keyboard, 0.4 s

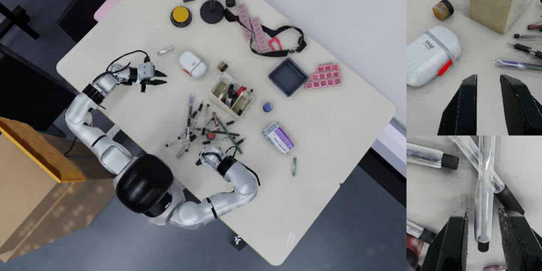R 3 1308 62, -6 100 3, -64 -2 -77, 22. L -148 1195 330, 86 51 1, 1 -1 -100, 17. Camera 1328, -1 99 11, 100 1 0

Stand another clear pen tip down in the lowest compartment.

R> r1 w1 x22 L> x1
